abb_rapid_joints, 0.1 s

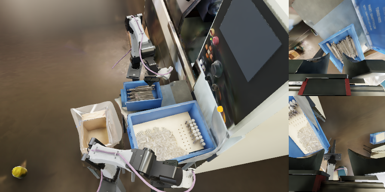R joints -10 85 109 -88 -5 -11, 268 -440 310, 46 0 -89, 3 -100 1, 87. L joints -63 81 72 -65 -17 -49, 147 166 164, 37 -11 -92, -21 -98 3, 46. Camera 216 -602 1223, -8 53 -85, 99 15 0
T_ROB_R: MoveAbsJ [-10.0,84.5,109.5,-88.0,-4.7,-10.8], vmax, fine, tool0;
T_ROB_R: g_MoveTo 87.0;
T_ROB_L: MoveAbsJ [-62.8,81.3,72.3,-65.0,-16.7,-48.7], vmax, fine, tool0;
T_ROB_L: g_MoveTo 46.4;

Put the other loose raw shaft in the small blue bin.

T_ROB_L: MoveAbsJ [-53.2,84.5,74.3,-64.5,-1.0,-9.3], vmax, fine, tool0;
T_ROB_L: g_MoveTo 46.3;
